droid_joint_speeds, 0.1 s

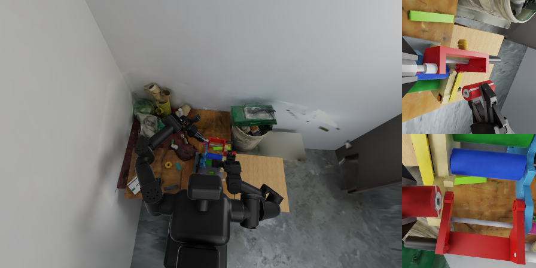R joints -18 -45 57 -141 92 65 83, 394 -168 246, 73 0 -69, 69 5 72, 36. L joints -75 33 -75 -72 49 37 -73, 484 33 266, -32 -78 -54, -90 8 42, 19. Camera -85 14 1424, 47 2 -88, 9 -100 2

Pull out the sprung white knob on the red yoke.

[0.00, 0.65, 0.18, 0.36, 1.03, 0.01, 0.23, 0.82, 0.00, 0.00, 0.00, 0.01, 0.00, -0.01, 0.00, 0.99]
